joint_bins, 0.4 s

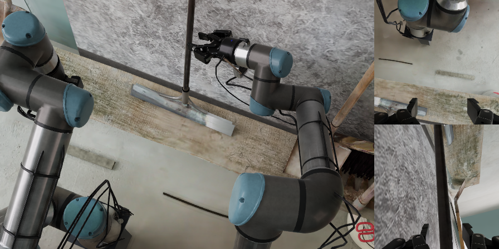R joints 105 -62 90 -160 -36 -31, 613 212 780, 17 88 -43, -95 27 18, 52. L joints 91 -118 91 -63 -89 -10, 249 451 931, 0 3 -100, -20 98 3, 74. Camera -78 -40 1994, 33 13 -94, 38 -93 0

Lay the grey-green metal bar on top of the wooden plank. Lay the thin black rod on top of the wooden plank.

126 104 167 139 112 104 151 149 150 163 110 129 111 217
